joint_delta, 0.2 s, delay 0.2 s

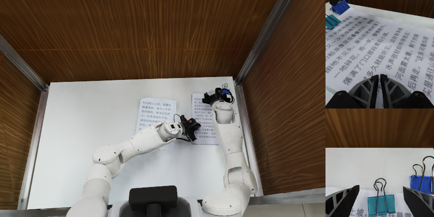R joints -66 -59 73 -71 38 39 -8, 612 -333 45, 76 -2 -65, -3 -100 0, 61. L joints 39 -87 -2 -60 -50 19 -6, 444 -237 10, 29 -74 -61, -93 -37 1, 3. Camera 34 -26 1227, 40 -2 -92, -5 -100 -1

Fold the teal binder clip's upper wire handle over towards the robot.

R582507481514554671469501 L501501502502500504500499
